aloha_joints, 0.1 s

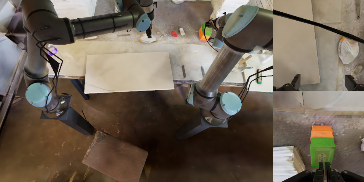R joints 71 -74 127 -181 -78 -15, 621 -520 124, 64 0 -77, 0 100 0, 7. L joints 30 -60 72 -111 -95 30, 464 -81 205, 0 -18 -98, 100 -1 0, 88. Camera -311 -25 1015, 41 1 -91, 4 -100 1
[0.527, -1.041, 1.260, -1.940, -1.657, 0.527, 1.00, 1.233, -1.300, 2.218, -3.154, -1.358, -0.260, 0.08]

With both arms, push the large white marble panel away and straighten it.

[0.527, -1.041, 1.260, -1.940, -1.657, 0.527, 1.00, 1.232, -1.303, 2.214, -3.147, -1.357, -0.261, 0.01]
